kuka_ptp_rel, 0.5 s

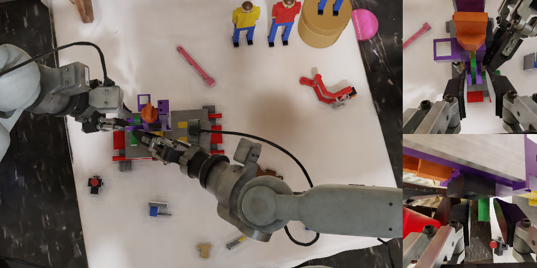R joints -40 51 -48 101 105 22 14, 425 67 150, 66 60 -45, -5 -57 -82, 28. L joints 7 -46 42 -85 -12 18 67, 450 86 196, -9 -47 -88, -98 20 -1, 20. Camera 107 33 1359, 23 -6 -97, -25 -97 0

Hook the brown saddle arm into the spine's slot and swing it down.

R: PTP_REL {A1 -0.73, A2 -2.48, A3 -0.04, A4 2.90, A5 -0.21, A6 0.52, A7 0.21}
R: GRIP(27.3)
L: PTP_REL {A1 -1.06, A2 0.57, A3 0.78, A4 -0.20, A5 -1.00, A6 -0.11, A7 0.04}
L: GRIP(20.1)
